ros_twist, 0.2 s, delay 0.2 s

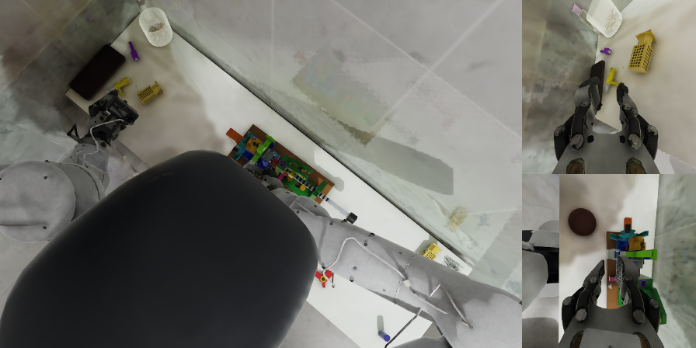R 253 81 134, 13 65 -75, 98 5 21, 20. L 190 495 57, 79 50 -36, 12 -69 -71, 27. Camera 156 -38 994, 14 12 -98, 65 -76 0

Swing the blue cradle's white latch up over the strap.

right_twist: {linear: {x: 0.004, y: 0.019, z: -0.022}, angular: {x: 0.00, y: 0.00, z: 0.00}}
right_gripper: {position: 0.019}
left_twist: {linear: {x: 0.000, y: 0.000, z: 0.000}, angular: {x: 0.00, y: 0.00, z: 0.00}}
left_gripper: {position: 0.029}
